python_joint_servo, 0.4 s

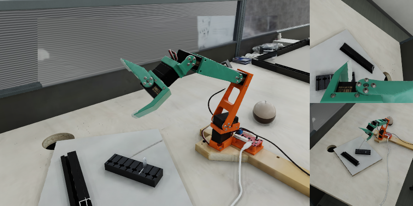R joints -37 -27 -3 61 -40, 162 132 169, 64 47 -61, 77 -33 54, 85. Camera 26 490 348, 22 -88 -41, -97 -24 -1
arm.servo_j([-0.652, -0.468, -0.045, 1.060, -0.691])
arm.gripper.move(0.085)

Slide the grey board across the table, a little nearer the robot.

arm.servo_j([-0.958, 0.272, -0.595, 0.942, -1.100])
